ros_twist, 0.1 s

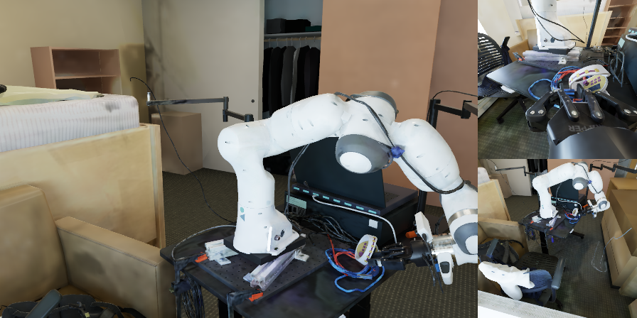R 273 225 50, -83 -43 -34, -44 90 -5, 38. Camera 755 -740 622, -72 64 -25, 66 75 0

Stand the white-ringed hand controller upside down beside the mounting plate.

twist: {linear: {x: 0.000, y: 0.000, z: 0.000}, angular: {x: 0.01, y: 0.02, z: -0.01}}
gripper: {position: 0.038}
